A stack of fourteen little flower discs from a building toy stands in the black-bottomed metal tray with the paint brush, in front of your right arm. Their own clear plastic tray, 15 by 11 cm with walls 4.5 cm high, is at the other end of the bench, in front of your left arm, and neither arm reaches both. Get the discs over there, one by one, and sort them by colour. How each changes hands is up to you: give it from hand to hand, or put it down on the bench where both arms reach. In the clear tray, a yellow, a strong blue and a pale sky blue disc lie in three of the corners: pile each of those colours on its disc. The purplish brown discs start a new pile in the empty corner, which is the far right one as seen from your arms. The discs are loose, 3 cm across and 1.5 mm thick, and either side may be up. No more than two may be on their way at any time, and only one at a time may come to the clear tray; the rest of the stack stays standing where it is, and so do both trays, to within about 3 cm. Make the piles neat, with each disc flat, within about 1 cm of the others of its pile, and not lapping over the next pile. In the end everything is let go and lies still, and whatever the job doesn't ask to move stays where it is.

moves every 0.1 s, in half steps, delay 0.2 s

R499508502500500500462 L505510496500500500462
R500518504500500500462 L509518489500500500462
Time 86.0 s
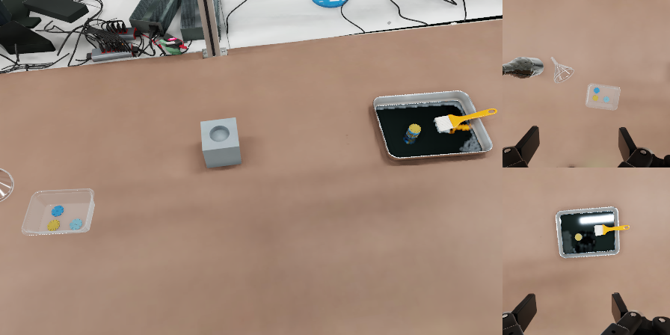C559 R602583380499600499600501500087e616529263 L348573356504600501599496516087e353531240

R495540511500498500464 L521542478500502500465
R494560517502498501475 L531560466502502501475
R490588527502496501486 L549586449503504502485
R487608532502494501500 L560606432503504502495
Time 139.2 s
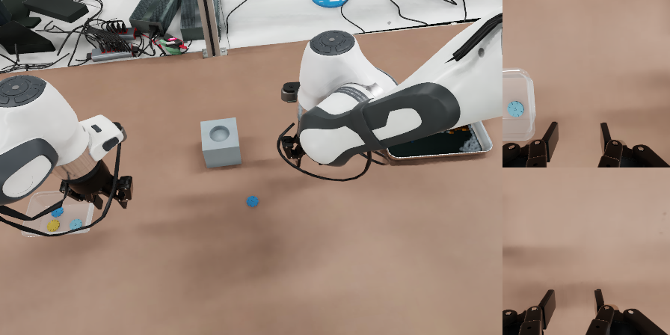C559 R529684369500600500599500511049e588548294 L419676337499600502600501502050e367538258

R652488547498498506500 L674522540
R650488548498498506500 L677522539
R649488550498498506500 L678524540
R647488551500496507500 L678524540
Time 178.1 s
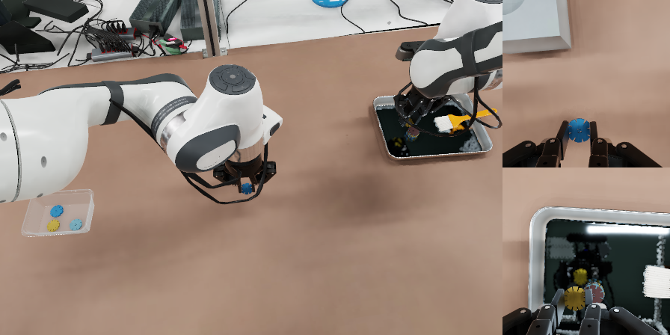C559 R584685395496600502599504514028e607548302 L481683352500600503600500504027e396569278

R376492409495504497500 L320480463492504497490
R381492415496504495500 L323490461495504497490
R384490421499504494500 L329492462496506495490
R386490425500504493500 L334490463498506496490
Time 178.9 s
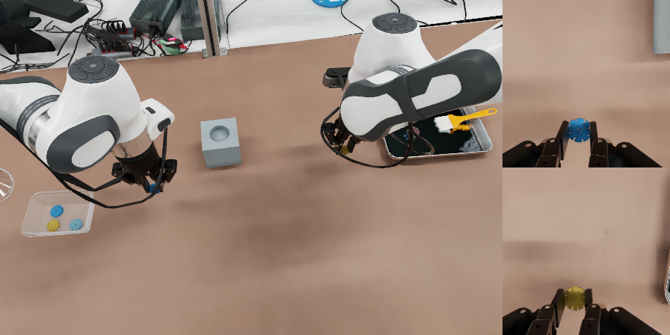C559 R542684374495600499599506514028e594546294 L430680348498600500600502505027e373547269

R380494442502504494500 L340486483500506496490
R378500446500504493500 L342486484500506496490
R378504446498504492500 L345486486500506496490
R377512448498502492500 L347486490502506494490
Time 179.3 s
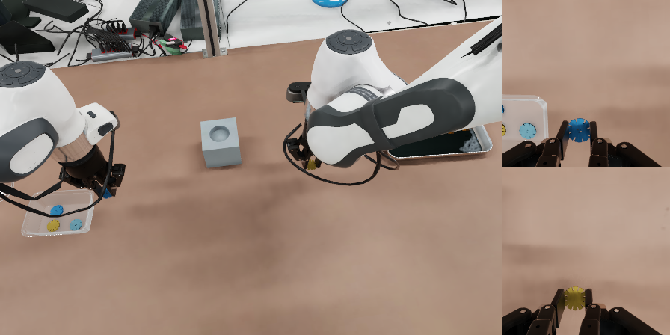C559 R518682362494600500599506514028e587547291 L399680346498600499600502505027e363540262

R376518449500502493500 L349488491503506495490
R389532458500504493500 L378514494503506495490
R404542465500504493500 L407540497502506497490
R435554480499504490500 L457560501500506496490
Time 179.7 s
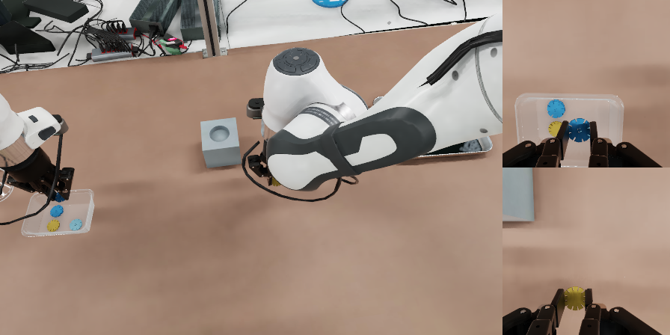C559 R498683352493600500599507514028e579551290 L373680344498600500600502505027e357537258

R458560492501504491500 L491570506500506496490
R481554504501504491500 L510566514500508496490
R495546511503504492500 L514558519499508497490
R502532515503504492500 L510542521501508498490
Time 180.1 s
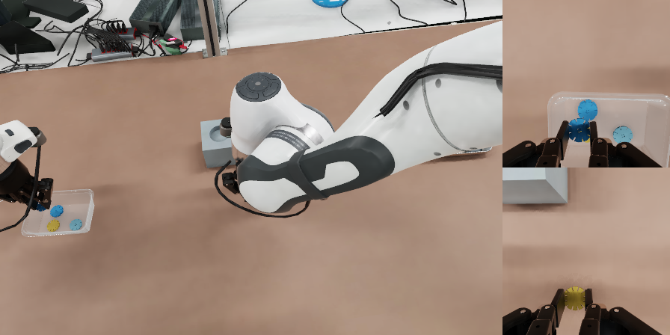C559 R488691347494600498599506514028e572557291 L366688342499600500600501506027e355538260

R505522515503504495500 L508528524500508500490
R506512513503502495500 L507516526500506500490
R506506513505502496500 L509508527500506500490
R507504512505502496500 L509504527503506499490
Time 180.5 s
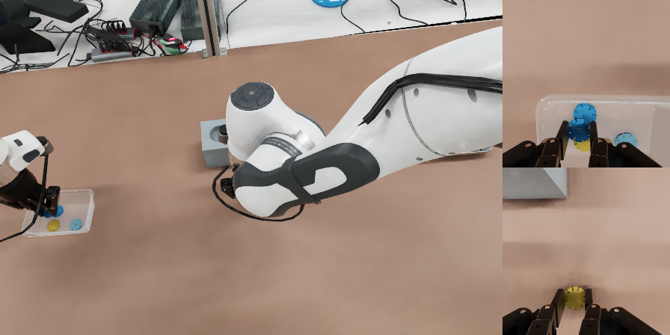C559 R487695347495600498599505513028e570560293 L367693341500600499600500505027e354540263

R507502512505502496500 L509504527503506499490
R507502512505502496500 L510506525500506500490
R507502512505502496500 L509506523
R506502509503502495500 L508506521
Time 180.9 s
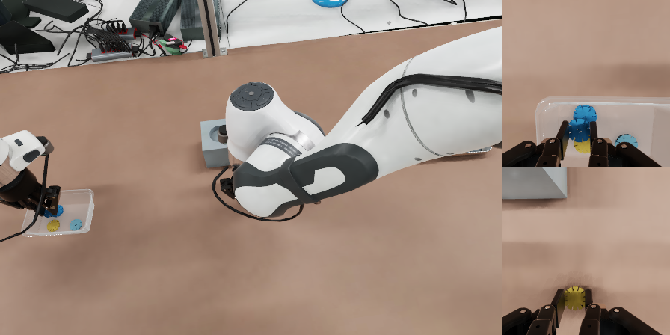C559 R487695347495600498599505513028e570560293 L367693342500600500600500505027e354541264

R504504505 L505506515
R502502504 L500504507
R502502501
L498498496
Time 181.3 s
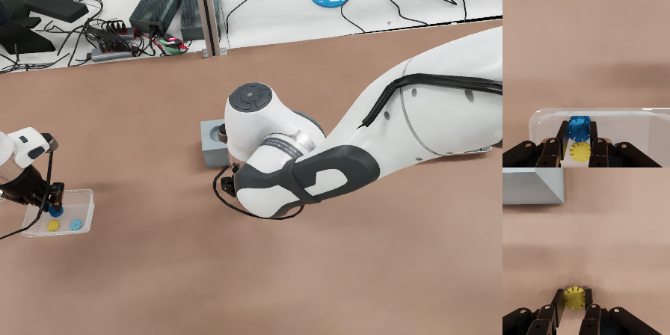C559 R488695349496600500599504513028e570560293 L368694344500600500600500503027e355542266

L499496494
R502498497 L499496494
R502498497 L500496496
L500496496
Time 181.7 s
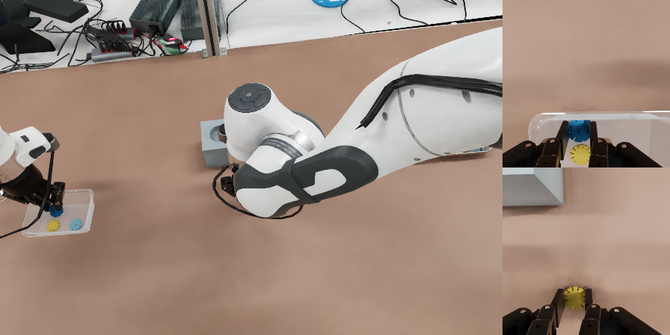C559 R488695349497600500599503513028e569561293 L368694345500600499600500502027e355543267

L499496497
L499494497
L499494497
L499494497
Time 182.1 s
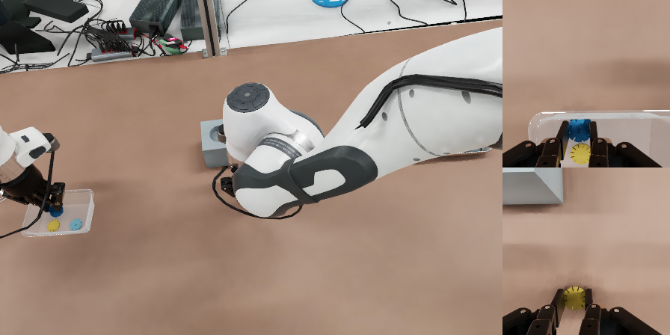C559 R488695349498600499599503513028e569561293 L368694345500600499600500502027e355542267

R500504500 L499500497
R500508500 L500508496
R498510499 L502510494
R498510499 L502512494
R498508499501500503522 L502510494501500498514
R497506501501500503522 L502510497501500498507
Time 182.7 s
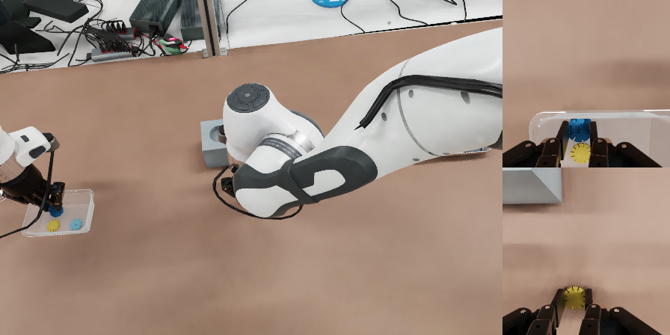C559 R488696348498600499599502513028e569561293 L368694344500600499600500502027e355542266

R496492502501500503520 L501496498503500499507
R498482503501500503510 L501484498
R510456506 L501452498
R524434511 L502422497
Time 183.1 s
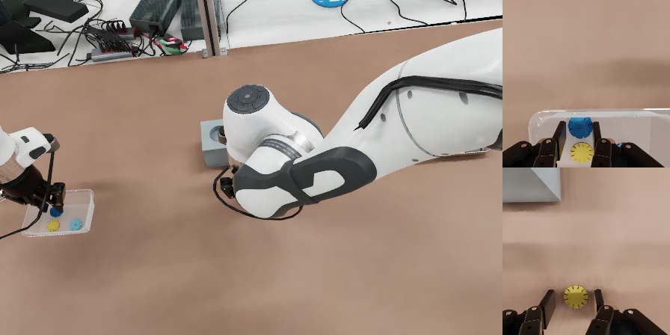C559 R488696348498600499599502513049e569561293 L368694344500600499600500502033e355542266

R567424526 L541406495
R605422536 L581400492
R645442545 L635428493
R669460548 L670458494
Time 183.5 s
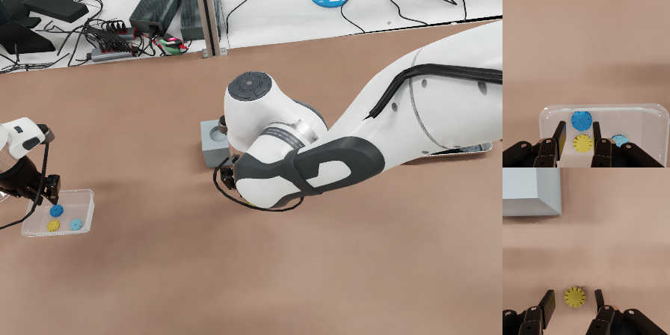C559 R490689352498600501599502512050e572558293 L369685345499600500600501501033e356539261

R676478544 L691486498498494496516
R673486542497498505500 L695502503497492498516
R664490541498498506500 L692510511497492498514
R657492543500496507500 L690516519497494498500
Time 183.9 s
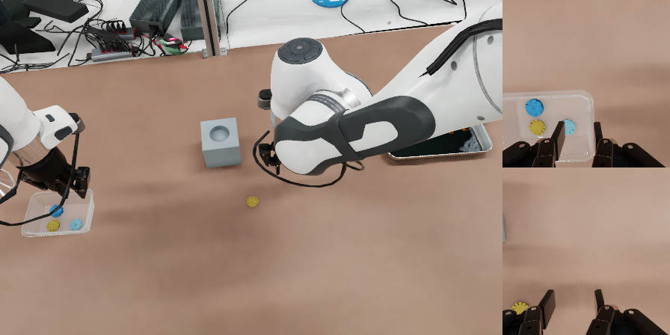C559 R514684363500600500599500511050e582551293 L393676344499600501600501499041e362537256

R653492546501496510500 L689518523498494499500
R652492547501496510500 L690518526497494501500
R651492549504496509500 L692518526497494501500
R652492552504496509500 L695518525498494499500
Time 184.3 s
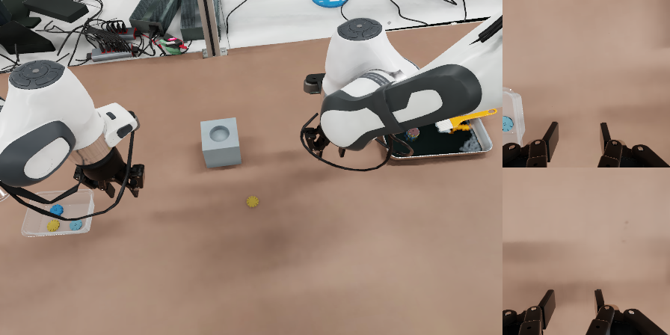C559 R539684373501600498599499511050e592547295 L422676344500600501600500500050e370541261

R649492553504496509500 L697520526498494499500
R646492553504496509500 L696520528497492498500
R645494555504496509500 L698528529496492500500
R644494557505496508500 L696536531498492499500
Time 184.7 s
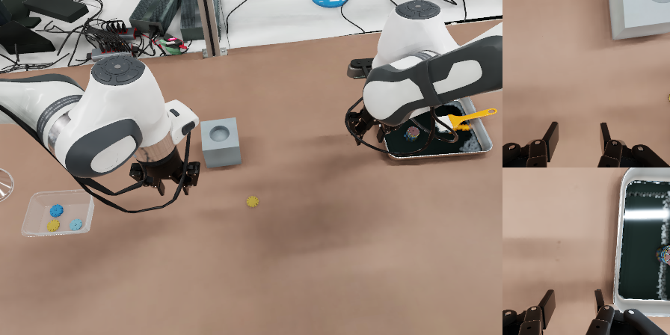C559 R564684383501600498599500511050e600545297 L450675344500600501600500499050e380549268

R629504554505496508500 L673562530498494499500
R613512550505496508500 L650586529498494499500
R572534539505496508500 L602602530498492499500
R542554531503496507500 L565606532498492499500
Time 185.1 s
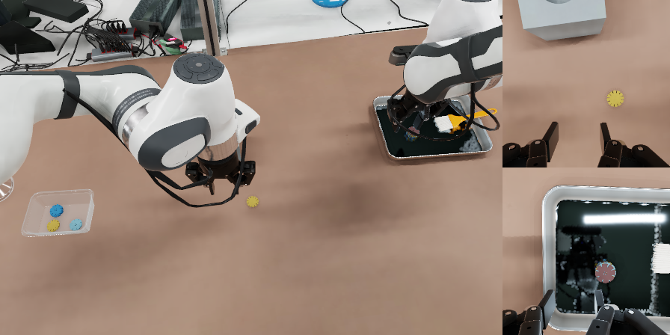C559 R590683392500600498599500511050e607546300 L479679344500600500600500499050e394563274

R512560522503496507500 L536590530500492500500
R495558518505496508500 L521570527500492500500
R489544517505498508500 L514546523501494498500
R489530517506498509500 L513532518501494498500
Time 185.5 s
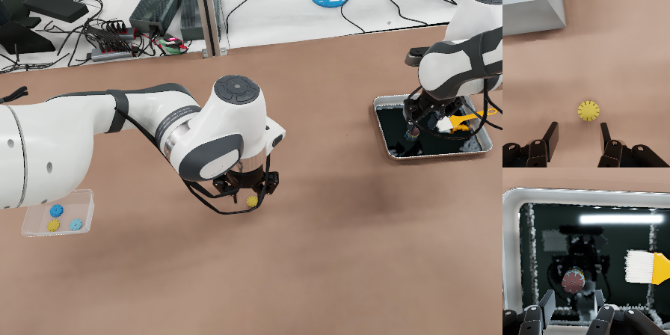C559 R596689393500600497599500511050e609548303 L486691346499600499600501500050e401574278

R490516515506498509500 L512522515501494498500
R490506515507498507500 L510516514501494498500
R491502513507498507500 L509516513
R491502513506498506500 L508514510
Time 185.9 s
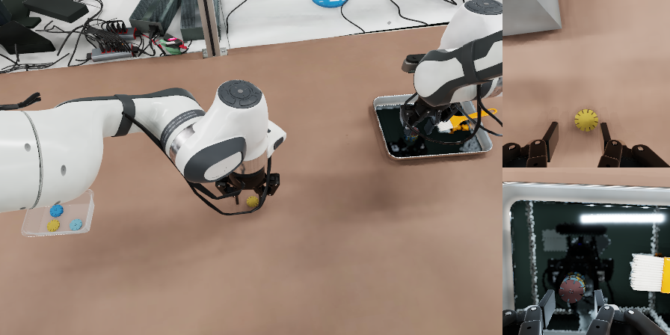C559 R596693394500600497599500511050e609551306 L486694347499600499600501500050e402578279

R492504512506498506500 L506516509
R493504507504498505500 L506516509
R497504505 L506514506
R499504502 L504510505
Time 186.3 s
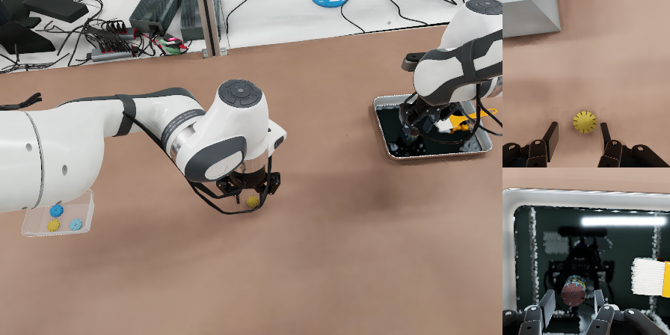C559 R595693395498600499599502512050e609551306 L487695348500600499600500501050e402578279

L504506505
L502500504
hold
hold
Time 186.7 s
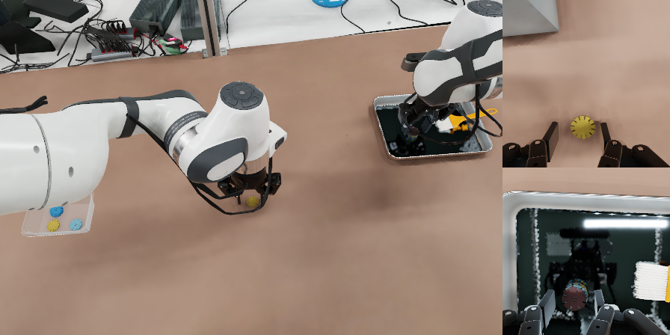C559 R595694396497600499599503512050e609551306 L487696348500600499600500503050e403580280

hold
hold
hold
R500500500500500500490 L502504497
R500500500500500500490 L503508495
